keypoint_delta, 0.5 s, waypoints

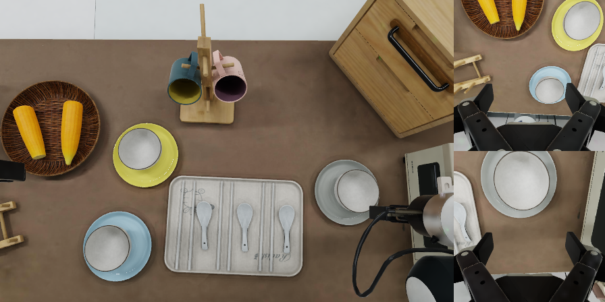R 382 693 -31, 0 100 0, 100 0 -4, 87. L -379 537 36, 0 100 0, 100 0 6, 88. Camera 904, 2 99 15, 100 -2 0

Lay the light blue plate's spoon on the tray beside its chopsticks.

R499499499499499500499500501
